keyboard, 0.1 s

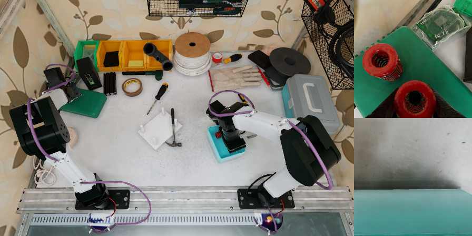R 201 810 329, 24 97 5, 31 -2 -95, 61. L -523 763 562, -39 73 56, 82 0 57, 30. Camera 840, -3 87 49, 100 4 0

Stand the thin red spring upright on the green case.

R> x1 L> s1 x10
